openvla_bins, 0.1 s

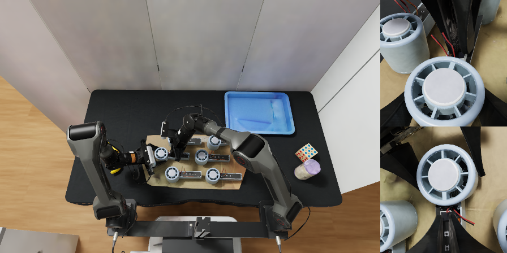R -78 120 1014, -40 64 66, 3 -71 71, 3. L -129 131 1040, 80 -1 59, 31 86 -40, 59. Camera 1013, 0 -46 -89

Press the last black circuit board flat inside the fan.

128 128 128 135 128 128 4 128 128 128 128 128 128 45
